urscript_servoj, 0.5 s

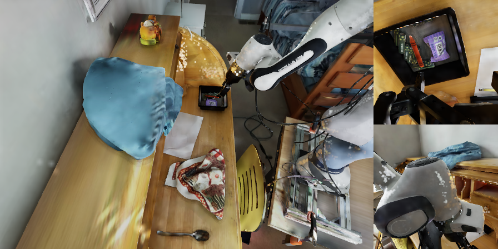R joints -95 19 68 -142 -29 166 -3, 514 -200 155, 33 -1 -94, 0 100 -1, 83. Camera 407 527 887, 22 -52 -83, -92 -39 0
servoj([-1.6637, 0.3230, 1.1811, -2.4715, -0.5114, 2.8922, -0.0601])
rq_move(0)

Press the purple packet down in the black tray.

servoj([-1.6569, 0.3336, 1.1760, -2.4657, -0.5141, 2.8931, -0.0590])
